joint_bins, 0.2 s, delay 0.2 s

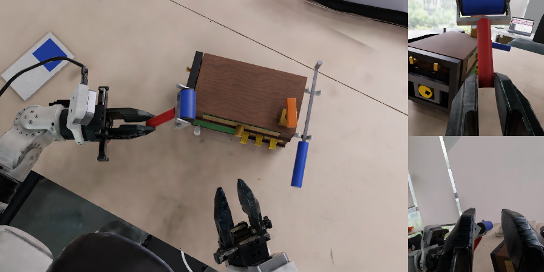R joints 11 -25 21 -40 38 -15 22, 203 -35 222, 61 63 48, 78 -57 -24, 26. L joints 3 41 8 -12 -48 6 -58, 240 127 126, 50 -86 5, -85 -48 19, 14. Camera 146 -27 832, 17 10 -98, 50 -87 0

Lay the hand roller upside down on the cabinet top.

128 128 128 129 128 127 128 84 117 118 117 125 129 125 126 0
